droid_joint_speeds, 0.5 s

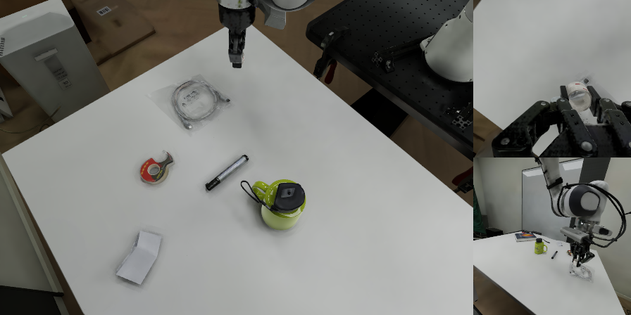R joints -16 24 -21 -125 13 146 2, 440 -340 127, -2 0 -100, 73 69 -1, 30. Camera 811 75 691, -30 -34 -89, -75 66 0

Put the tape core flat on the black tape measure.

[0.19, -0.09, 0.02, -0.05, -0.08, -0.03, 0.27, 1.00]
